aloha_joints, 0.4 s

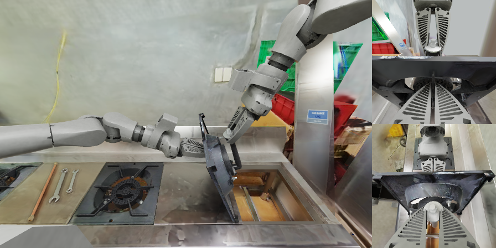R joints 65 -50 -145 -115 69 -31 55, 197 -125 260, -1 37 -93, 100 -1 -1, 30. L joints 20 68 85 -113 -60 0 -42, 197 -59 190, 0 -94 -33, -100 0 0, 5. Base. Camera -220 23 553, 86 0 -51, 0 -100 0
[0.356, 1.191, 1.484, -1.973, -1.048, 0.004, -0.730, 0.04, 1.142, -0.878, -2.535, -2.013, 1.196, -0.543, 0.959, 0.25, 0.000, 0.000, 0.000]

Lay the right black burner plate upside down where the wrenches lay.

[0.481, 1.175, 1.498, -1.799, -1.056, -0.272, -0.826, 0.00, 1.085, -0.807, -2.466, -2.018, 1.286, -0.566, 0.865, 0.00, 0.000, 0.000, 0.000]
